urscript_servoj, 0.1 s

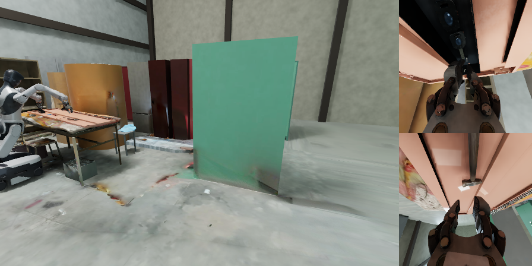R joints 50 -67 -116 -72 -42 -35 -18, 446 -599 136, 10 -30 -95, 99 3 10, 31. L joints 154 71 -90 -45 71 -37 34, 574 494 100, 16 30 -94, -87 50 1, 4. Camera -1482 -3700 657, 88 39 -28, 40 -92 0
servoj([0.8721, -1.1633, -2.0184, -1.2646, -0.7319, -0.6181, -0.3169]) # right
rq_move(190) # right
servoj([2.6859, 1.2324, -1.5725, -0.7901, 1.2435, -0.6494, 0.5872]) # left
rq_move(247) # left

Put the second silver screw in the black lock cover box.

rq_move(188) # right
servoj([2.7383, 1.2307, -1.5812, -0.7434, 1.2376, -0.6395, 0.5853]) # left
rq_move(255) # left
